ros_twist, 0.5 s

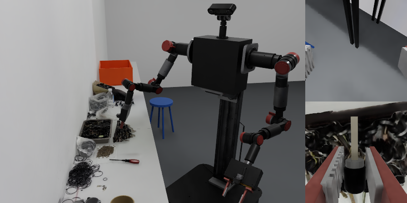R 400 -511 78, 15 -21 -97, -81 -59 0, 17. L 548 396 81, 75 2 -67, 0 -100 -2, 70. Base. Camera 1477 796 872, -68 -64 -34, -69 73 0

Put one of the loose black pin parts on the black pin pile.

right_twist: {linear: {x: -0.001, y: 0.007, z: -0.015}, angular: {x: 0.00, y: -0.01, z: -0.01}}
right_gripper: {position: 0.000}
left_twist: {linear: {x: 0.000, y: 0.000, z: 0.000}, angular: {x: 0.00, y: 0.00, z: 0.00}}
left_gripper: {position: 0.070}
cmd_vel: {linear: {x: 0.000, y: 0.000}, angular: {z: 0.003}}
